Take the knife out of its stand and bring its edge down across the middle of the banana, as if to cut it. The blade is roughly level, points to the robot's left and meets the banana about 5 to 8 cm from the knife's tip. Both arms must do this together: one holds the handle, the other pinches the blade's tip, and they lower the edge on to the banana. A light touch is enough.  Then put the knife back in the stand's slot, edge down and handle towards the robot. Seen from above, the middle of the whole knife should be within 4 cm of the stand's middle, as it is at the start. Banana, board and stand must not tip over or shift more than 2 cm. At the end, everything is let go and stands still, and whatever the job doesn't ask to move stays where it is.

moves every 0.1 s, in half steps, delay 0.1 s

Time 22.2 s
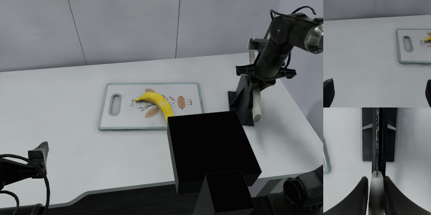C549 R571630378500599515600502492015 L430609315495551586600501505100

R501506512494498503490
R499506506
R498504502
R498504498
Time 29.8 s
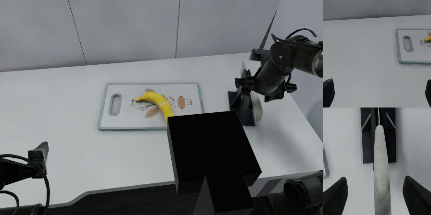C549 R570634372502595530599502487060 L430609315495551586600501505100

R508536497
R507530495
R507524493
R507520493
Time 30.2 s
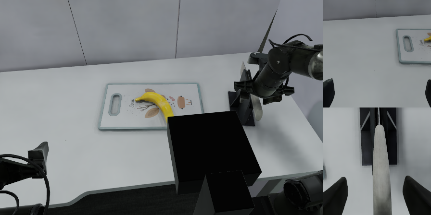C549 R570637373502595530599502488060 L430609315495551586600501505100

R507518493494500497460
R507516491494500497460
R507516491494500497460
R505514492496500498474
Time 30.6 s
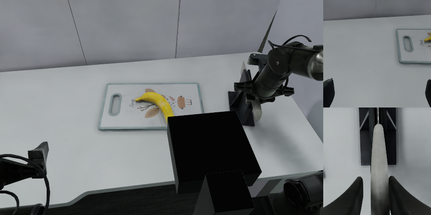C549 R571638373503595530599501488022 L430609315495551586600501505100

R503510494496500500483
R503510494496500500483
R503510494496500500483
R503506494
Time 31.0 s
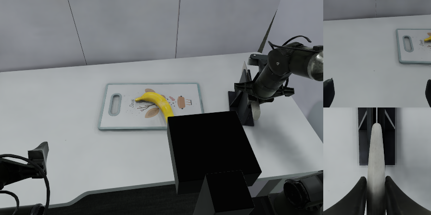C549 R571638373503595530599501488018 L430609315495551586600501505100

R503502494
R503496494
R503490494
R501490494
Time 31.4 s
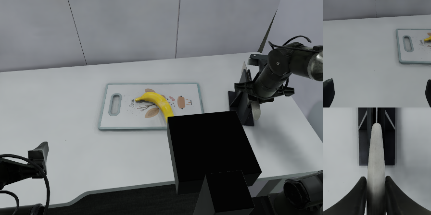C549 R571638373503595530599501489018 L430609315495551586600501505100

R500492496
R500492496
R500490496
R498492496
R498492496
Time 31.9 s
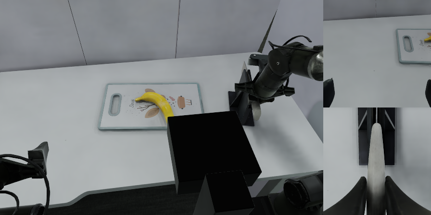C549 R571638373503595530599500489018 L430609315495551586600501505100

R498492498
R498492500
R498494500
R498496500
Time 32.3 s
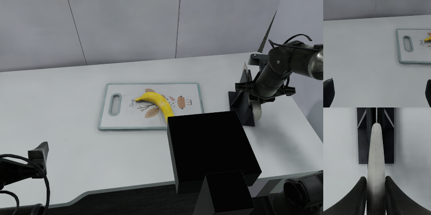C549 R571637372504596529599500488018 L430609315495551586600501505100

R498496502
R498496502
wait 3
R500478502
R500460502
R500440504510500499490
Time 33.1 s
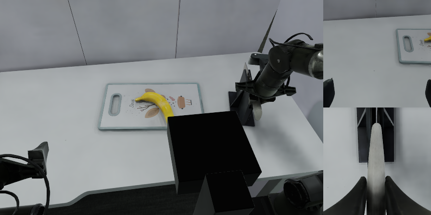C549 R571636371504596527599500487018 L430609315495551586600501505100

R499426510520500498490
R498432514528500497490
R500444514531498495490
R500464514523498496490
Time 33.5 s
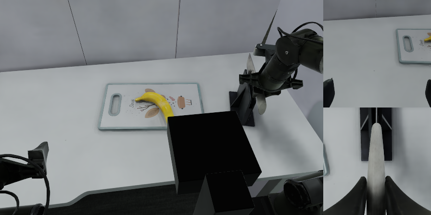C549 R571627371504594533599501486018 L430609315495551586600501505100

R500480514516498498490
R498490514510496499490
R497492514510496499490
R497492514510496499490
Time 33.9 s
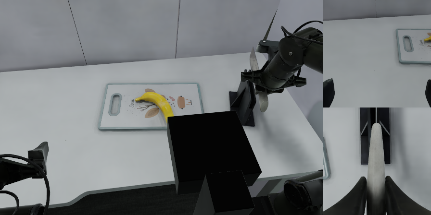C549 R572625371505593537599500486018 L430609315495551586600501505100

R496492516510496499490
R498494514508496499490
R499496508
R500498504
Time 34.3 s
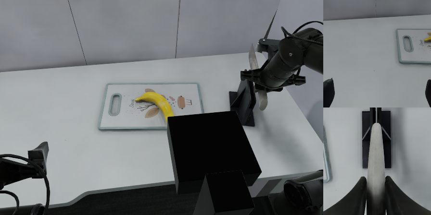C549 R571624372505591540599501487018 L430609315495551586600501505100

hold
hold
hold
R489502507496484498490 L511488511491512505460
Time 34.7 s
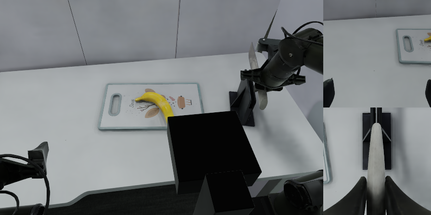C549 R571624372505591541599501487018 L430609315495551586600501505100

R478506514494468497490 L522476524485522510460
R469506523494456497490 L530468535480532514460
R463508528494452501490 L536464542479538512473
R463506530494452501490 L539466548479540512486
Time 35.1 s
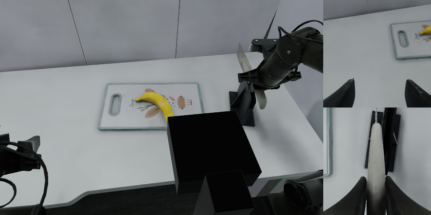C549 R569625374500592539600498505018 L432606319502558581600507493049

R464504532494452501490 L539468552481538512500
R464504532494452501490 L540472559481540510500
R464502532492452501490 L542476563483540510500
R465504530490452501490 L543480569483542508500
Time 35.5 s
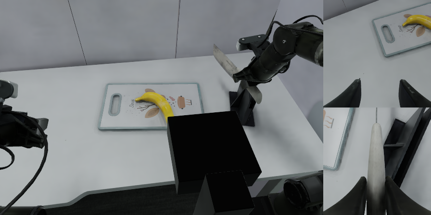C549 R563625379490593535594498533018 L438601327513569571595511471040

R467506527488454501490 L545484571485544506500
R467506523488454503490 L546492573485544504500
R469508523488454503490 L546498573483542504500
R478504514490468503490 L535502550488530503500
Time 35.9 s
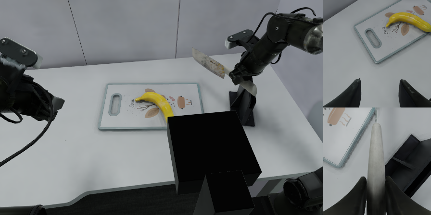C549 R558626384482595528582499557018 L444599339525576560585512449040

R479506512491468505490 L535506550490528501500
R477508512489466505490 L540512557490532501500
R481506510491470505490 L537508550492528501500
R479508510491470505490 L539514552492530499500
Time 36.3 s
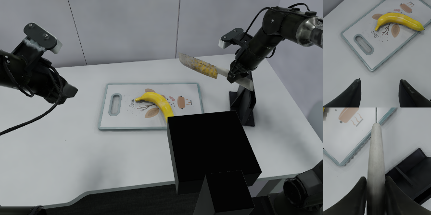C549 R555627387478595521569500572018 L448600349533580550575510435040

R479508510491468505490 L542520559490532499500
R481508510491470505490 L540518555492530499500
R481510508491470507490 L543526553492530497500
R481512508491468507490 L545532553492530497500
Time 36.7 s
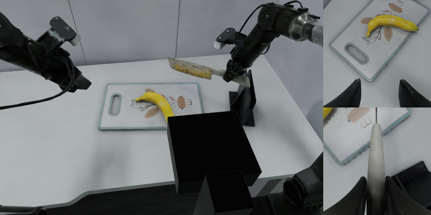C549 R553628390474595515556502583018 L454604359539583540564507424040

R481512506491468507490 L545532553492530497500
R479512506493468507490 L547536553492530495500
R479514504493468507490 L547540553492530495500
R479514504495468508490 L547544549493530493500
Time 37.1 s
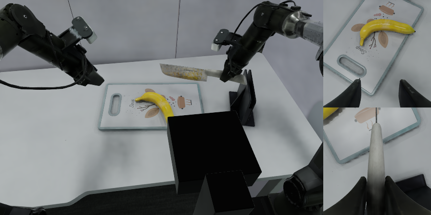C549 R551630393471595509540503592018 L460610369545584530552503415040

R480516502495468508490 L549548546493530493500
R478518500495466508490 L550554544495530493500
R476518499495468508490 L550552542495528493500
R474518499495466508490 L548556539495528491500
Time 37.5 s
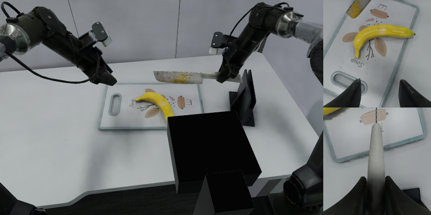C549 R549633395469595505523502597018 L466620378551584520538499407040

R474518497495466508490 L548558535495526491500
R472518495495468508490 L545554531495524491500
R475512491493476505490 L534538518497518494500
R475510489493480505490 L529530513497516494500
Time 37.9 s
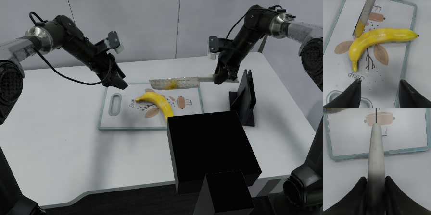C549 R547637396468595501506501600018 L472630385555583511526496403040

R477510489493482507490 L527526509497514494500
R479510490493482507490 L527526509497512494500
R481508490493486507490 L524524505497512494500
R481506488493488507490 L522518502499510494500
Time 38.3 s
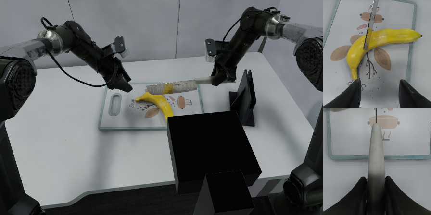C549 R545639396468595499497501600018 L475636387557582507520495402040

R481504488493490507490 L518514502499508494500
R481504488493490507490 L518510502499508494500
R483504490493490505490 L518510504498506496500
R483502490493490505490 L518510502498506496500
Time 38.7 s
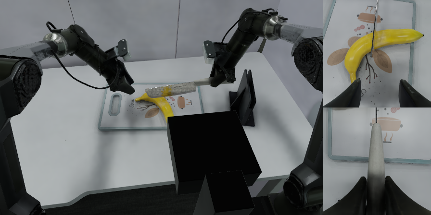C549 R544640396468595497492500600018 L477639388558581505516494401040

R483502490493492505490 L516508500496506496500
R487502489491494505490 L514504500498506496500
R487500487491496505490 L510500499498504496500
R489500487491498505490 L511496495
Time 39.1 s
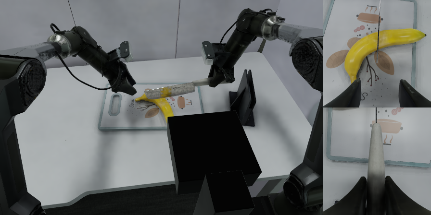C549 R543640397468595497489499599018 L478641389558581503514494401040

R489500487491498505490 L509496495
R489500487491498505490 L509496495
R491498489493498505490 L509496495
R493498493496498504490 L507498495
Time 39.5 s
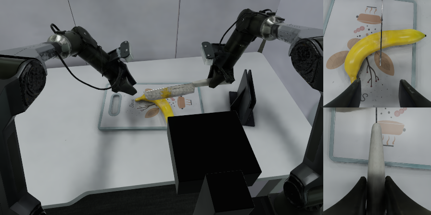C549 R543640396467594495488502599018 L479641389559581503514494401040

R496498498 L504498496
L502500496
hold
hold
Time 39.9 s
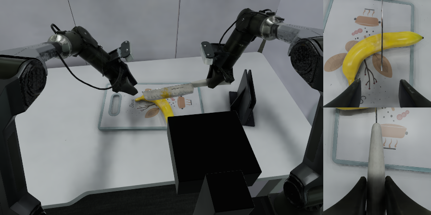C549 R542640395466594493488503599018 L479640389560580502513493401040

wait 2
L522516498500500500489
L542534499500500500489
L556544502500498500495
L552546506
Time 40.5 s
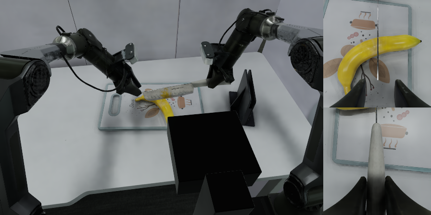C549 R542640395466594493488503599018 L484643388560580500511492401031

L533534508
L513518507
L501508506
L497504506500496500469
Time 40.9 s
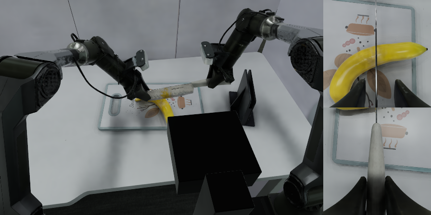C549 R542640395466594493488503599018 L490648388560580501511493401030

L497504506500496502469
L497504506500496502484
L498504504
L498504504
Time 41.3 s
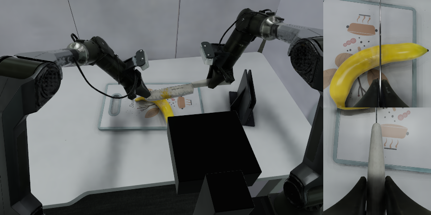C549 R542640395466594493487503599018 L490648388560580501512492401002

L498504504
R503512506 L501514508
R509522509 L507524511
R511526511 L509526513
R509524509 L509526511
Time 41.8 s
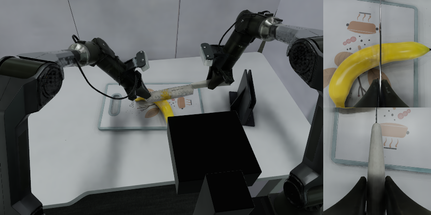C549 R542642396466594492487503599018 L490650389560580501513491401002

R507520507 L507522509
R506520505 L505520509
R504514502 L503514506
R504514502 L504512504
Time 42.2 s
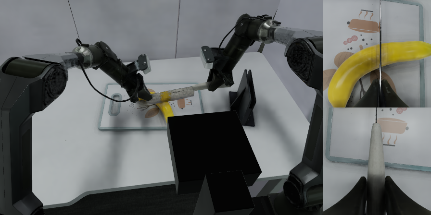C549 R543645397467594492486503599018 L491653390560580501513491401002

R502514500 L502514504
R502516500 L502518504
R502520498 L502520504
R502518498 L502518504
R502518498 L502518502
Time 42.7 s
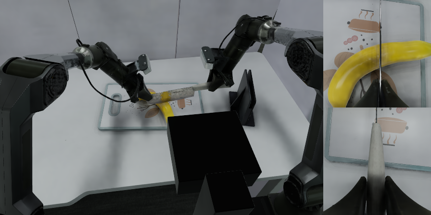C549 R543646397466594493486503599018 L491653390560580501513491401002

R502518498 L502518502
R502518498 L502520502
R502518498 L502520502
R502516498 L500518502
R502516498 L500518502
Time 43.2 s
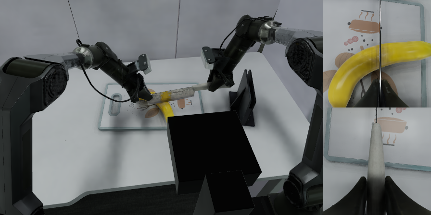C549 R543646397465594493487503599018 L491653390560580501513492401002

R502514498 L500518502
R502512498 L500518502
R502510498 L500518502
R502510498 L500518502
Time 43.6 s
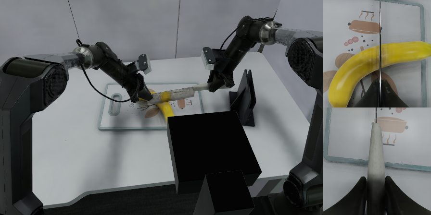C549 R544646397465593493487503599018 L491653390560580501513492401002

R500510498 L500518502
R500508498 L500518502
R500508498 L500520502
R500508498 L500520502
R500508498 L500518502
R500508498 L500518502
R500508498 L500520502
R500506498 L500520502
R500506498 L500518502
R500506498 L500520502
R500506498 L500520502
R500506498 L500518502
R500506498 L500518502
R500506498 L500520502
R500496498 L500508502
R500484498 L498498502
R500474498 L496484502500500502540
R500466498 L494472501500500502540
R500462500 L480448498500500500540
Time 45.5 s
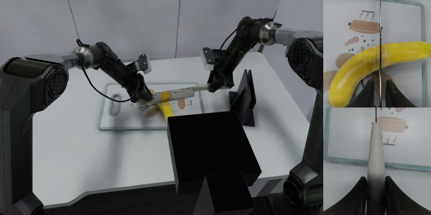C549 R543647397465593493488503599018 L491653391560580502513493401022

R502458500 L466424496500500500528
R502460498 L470430495500500500515
R500460498 L460424498500500500505
R500460498 L452420495
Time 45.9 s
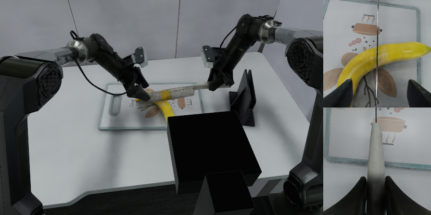C549 R544645397466594493489504599018 L488646391560580502512493401059

R500460498 L452422493
R504450496502510500490 L452416483500492502500
R509442493500522500490 L453414473502484504500
R511438491500526500490 L457422467501482506500
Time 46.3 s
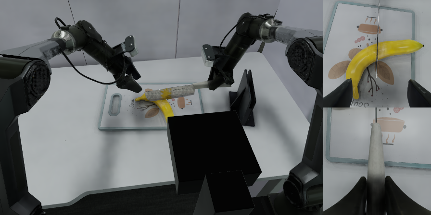C549 R544644397466594493492505600018 L482635390560580503514494401059

R513440487498530500490 L456426461499480506500
R518442486498532500490 L452428457499478506500
R517446488498530500490 L454436459499478506500
R519448488500532500490 L453436455501476506500
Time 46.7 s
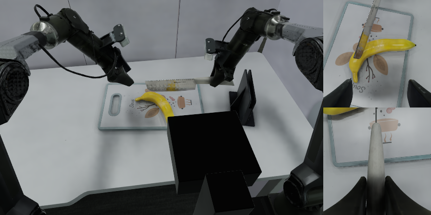C549 R544638395465594497509507599018 L476624385557582511525496403059

R522448486502534498490 L451436450502474504500
R519452488502532498490 L455442453502476504500
R521454490504532498490 L453442451504474504500
R521454490506534499490 L452444444504472504500
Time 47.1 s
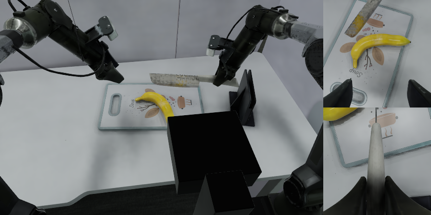C549 R546635392466594499526510596018 L469615378553583519536498407059

R521458490506532499490 L455450449504474504500
R523458488508534499490 L453452447506470503500
R526458487508536499490 L450452442506468503500
R523460488508532499490 L453458447506470503500
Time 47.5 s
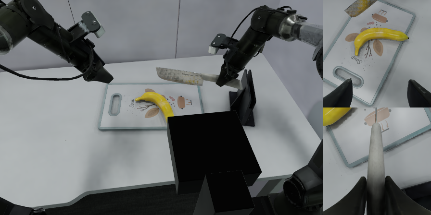C549 R548633389468595505543510590018 L463607369548583528548501413059

R525462489510534497490 L454460443508468501500
R526462487512536497490 L451464436508466501500
R523464488512532497490 L454468441506468501500
R526462487512534499490 L454470439508466499500
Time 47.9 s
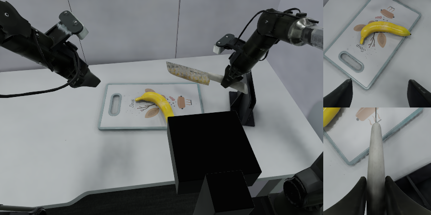C549 R552631386472595512561508579018 L457601360542582538562505421059

R524462484512534499490 L453476433510464499500
R522464486512530499490 L458482439508466499500
R524464486514532498490 L457484437510464497500
R526464485514536498490 L453486433512462497500
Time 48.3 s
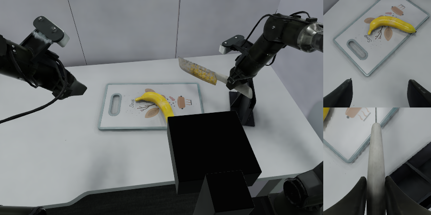C549 R555630382476595519574506567018 L451598349536580548574508433059

R521464488514530500490 L460490443510468497500
R526464487514534500490 L473492467508478499500
R528462485514538500490 L485496486504488498500
R532464481514546500490 L490496495502492500500
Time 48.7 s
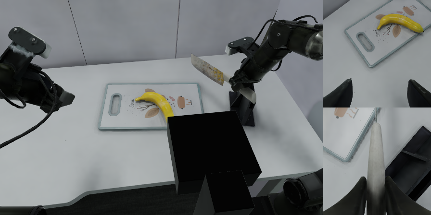C549 R559629378481595526586503552018 L446597341529577556582510444059

R534464482516548500490 L492496497
R536466484516550500490 L492494497
R534468486514548502490 L492494497
R525468495512534501490 L494494497
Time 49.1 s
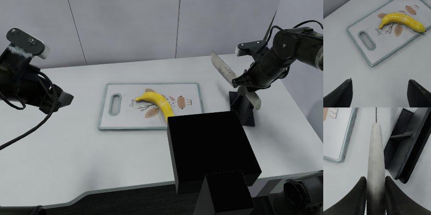C549 R563627374490594532596501527018 L446597341528577557583510446059

R522470498512530499490 L496496498
R522470498512528499490
R525472497512528499490
R520472498512520499490
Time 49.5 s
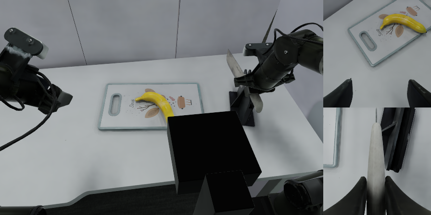C549 R566627372496594535600501509018 L445596341528577558584510446059

R518472500512520499490
R520472500512522499490
R522472498512524499490
R522472498512524497490
